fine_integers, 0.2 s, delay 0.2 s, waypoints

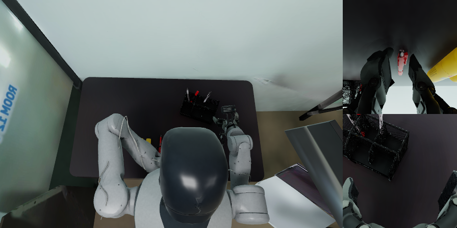R 453 -247 196, 80 13 -59, 15 -99 -1, 121. L 260 123 17, 40 1 -92, -1 100 0, 20. Camera 29 35 1310, 36 2 -93, 3 -100 -1
45333,-24693,19625,-27261,-2000,-13845,12060,25953,12285,1742,-192,27341,55,2049

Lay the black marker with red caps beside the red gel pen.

45333,-24693,19625,-27261,-2000,-13845,12060,26497,11859,4721,-421,27409,9,2772
